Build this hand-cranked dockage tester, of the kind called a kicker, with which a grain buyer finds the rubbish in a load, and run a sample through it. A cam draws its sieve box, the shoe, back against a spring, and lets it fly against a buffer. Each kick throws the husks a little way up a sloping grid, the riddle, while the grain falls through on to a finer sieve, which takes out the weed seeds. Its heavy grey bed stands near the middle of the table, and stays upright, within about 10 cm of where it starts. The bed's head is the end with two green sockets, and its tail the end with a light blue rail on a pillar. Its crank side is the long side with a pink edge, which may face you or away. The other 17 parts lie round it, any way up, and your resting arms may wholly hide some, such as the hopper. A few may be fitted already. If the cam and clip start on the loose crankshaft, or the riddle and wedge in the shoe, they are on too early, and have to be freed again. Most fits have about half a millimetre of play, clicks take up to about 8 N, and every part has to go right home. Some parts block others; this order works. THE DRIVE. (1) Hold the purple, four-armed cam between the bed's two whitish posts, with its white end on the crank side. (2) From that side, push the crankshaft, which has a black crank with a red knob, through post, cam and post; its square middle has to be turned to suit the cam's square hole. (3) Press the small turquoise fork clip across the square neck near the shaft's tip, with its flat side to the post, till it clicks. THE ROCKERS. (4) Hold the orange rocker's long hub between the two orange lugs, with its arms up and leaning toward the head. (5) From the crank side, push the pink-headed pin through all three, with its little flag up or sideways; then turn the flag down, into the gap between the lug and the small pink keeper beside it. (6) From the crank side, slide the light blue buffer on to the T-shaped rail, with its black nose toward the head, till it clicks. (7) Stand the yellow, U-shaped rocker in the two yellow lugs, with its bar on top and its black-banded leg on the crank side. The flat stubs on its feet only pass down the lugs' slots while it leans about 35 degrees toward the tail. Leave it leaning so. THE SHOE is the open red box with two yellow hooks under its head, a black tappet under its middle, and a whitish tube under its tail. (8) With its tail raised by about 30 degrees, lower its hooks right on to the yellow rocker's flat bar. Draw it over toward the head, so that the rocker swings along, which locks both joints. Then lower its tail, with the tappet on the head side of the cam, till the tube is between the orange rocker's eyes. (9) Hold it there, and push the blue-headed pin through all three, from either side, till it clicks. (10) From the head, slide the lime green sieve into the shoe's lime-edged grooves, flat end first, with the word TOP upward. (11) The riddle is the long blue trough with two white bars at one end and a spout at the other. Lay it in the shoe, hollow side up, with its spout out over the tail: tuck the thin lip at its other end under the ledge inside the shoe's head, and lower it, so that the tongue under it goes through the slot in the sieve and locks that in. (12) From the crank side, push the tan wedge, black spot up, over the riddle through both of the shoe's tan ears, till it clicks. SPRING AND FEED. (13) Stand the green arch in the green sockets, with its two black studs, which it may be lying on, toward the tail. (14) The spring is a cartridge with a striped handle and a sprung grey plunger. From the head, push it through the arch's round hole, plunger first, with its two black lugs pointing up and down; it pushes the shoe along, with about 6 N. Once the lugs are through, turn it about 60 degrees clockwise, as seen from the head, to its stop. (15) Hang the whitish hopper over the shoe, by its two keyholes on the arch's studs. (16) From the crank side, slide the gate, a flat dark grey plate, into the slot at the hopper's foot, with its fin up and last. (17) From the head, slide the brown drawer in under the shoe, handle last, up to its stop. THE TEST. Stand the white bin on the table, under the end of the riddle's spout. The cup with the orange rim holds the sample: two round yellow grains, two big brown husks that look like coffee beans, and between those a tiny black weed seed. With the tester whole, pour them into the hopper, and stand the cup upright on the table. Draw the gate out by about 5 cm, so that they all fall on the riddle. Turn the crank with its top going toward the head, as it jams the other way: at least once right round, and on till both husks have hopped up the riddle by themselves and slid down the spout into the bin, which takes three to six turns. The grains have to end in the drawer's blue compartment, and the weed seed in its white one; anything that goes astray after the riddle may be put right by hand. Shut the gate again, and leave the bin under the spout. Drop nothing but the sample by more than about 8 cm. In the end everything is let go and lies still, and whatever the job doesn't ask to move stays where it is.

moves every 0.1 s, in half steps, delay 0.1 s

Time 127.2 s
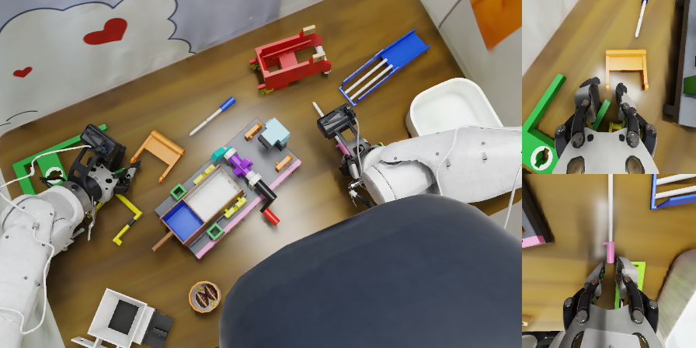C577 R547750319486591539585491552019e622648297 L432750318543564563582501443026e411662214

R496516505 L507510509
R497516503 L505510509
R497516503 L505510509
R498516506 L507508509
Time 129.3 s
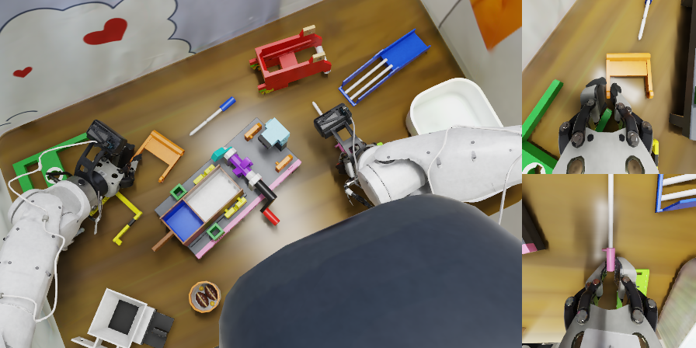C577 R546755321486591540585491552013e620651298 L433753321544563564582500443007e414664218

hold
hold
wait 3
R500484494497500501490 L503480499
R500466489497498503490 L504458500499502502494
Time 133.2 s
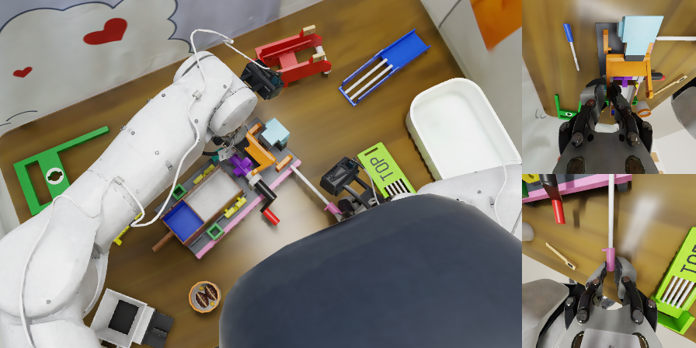C577 R538743286453587515570526567013e634645286 L486721320504600504569500428007e439639255

L508508501
L506504500e512486507
Le507484505
L496496505
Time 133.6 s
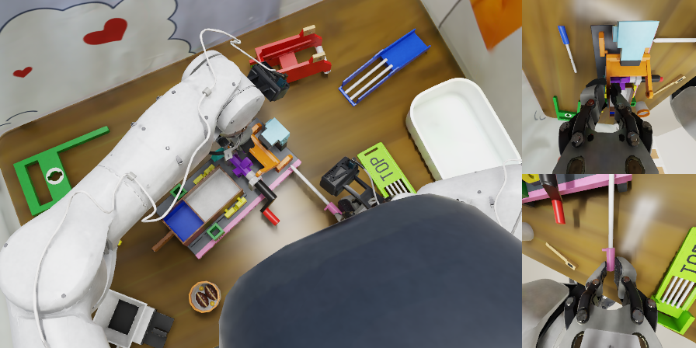C577 R538743286453587515570526567013e634645286 L488723319503600502568499427007e443639257

L498498504
L498498504
L498498504
hold
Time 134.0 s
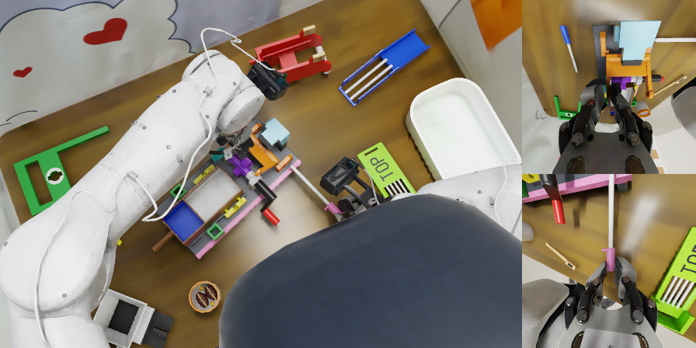C577 R538743286453587515570526567013e634645286 L487723320503600502568500427007e443638257

hold
hold
hold
hold
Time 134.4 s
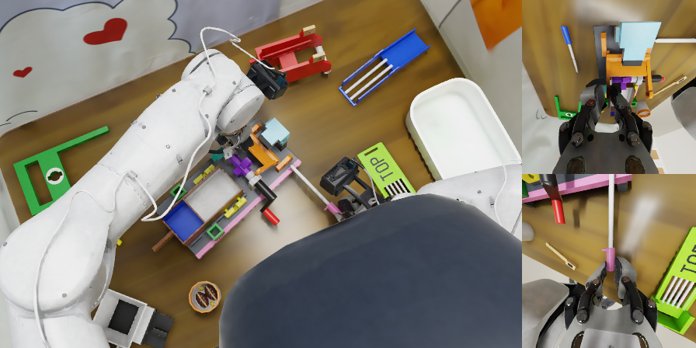C577 R538743286453587515570526567013e634645286 L487723320503600502568500427007e443638257

hold
hold
hold
hold
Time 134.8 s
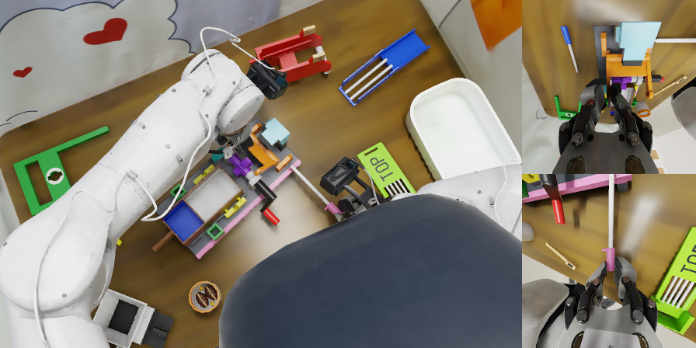C577 R538743286453587515570526567013e634645286 L487723320503600502568500427007e443638257

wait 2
R497500503 L504502502
R492500508 L507506505
R492500508 L512508507499500502494
R497500503 L512510507e524492510
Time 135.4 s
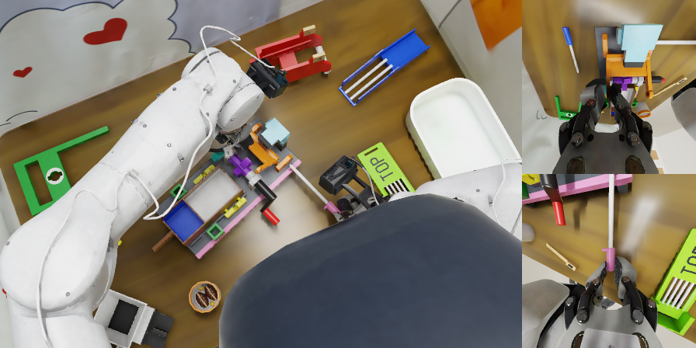C577 R537743287453587515570526567013e634645287 L488723321503600503569500427007e444638257

L511510505e522490509
L505508509
L508508508
L510508506
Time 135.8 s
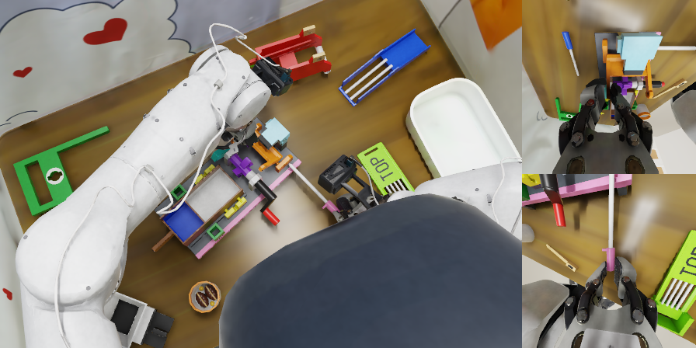C577 R537743287453587515570526567013e634645287 L489725322502600502569500427007e447637259

L511510505
L511510505
L508516501
L506520500
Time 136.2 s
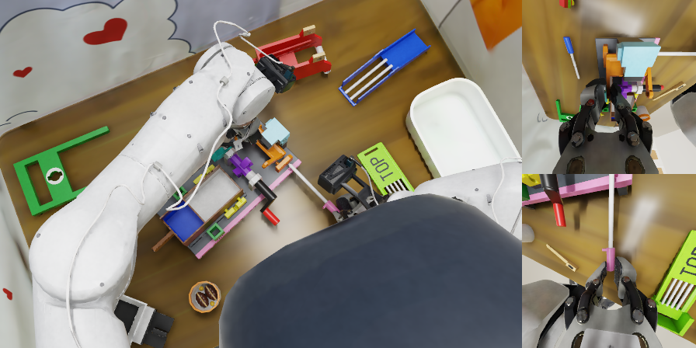C577 R537743287453587515570526567013e633645287 L491726324502600502569500428007e450638260

L500500500
L500500500
hold
hold
